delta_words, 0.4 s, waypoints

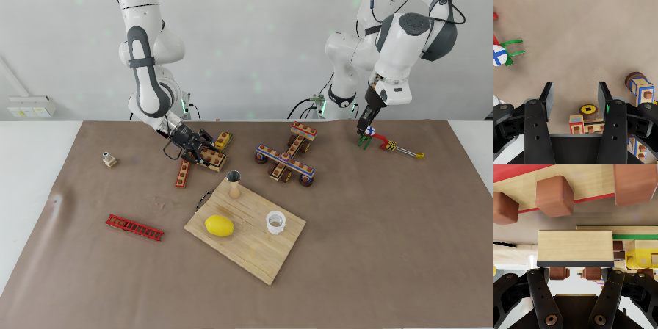R -124 855 655, 77 54 -34, 40 0 91, 64. L 385 677 647, 0 100 0, -63 0 -78, 49. Camera 897, 0 81 59, 100 -1 0

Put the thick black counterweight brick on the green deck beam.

R down 2 away 1 tipaway 1 tipleft 1 open 18 L right 0 open 1
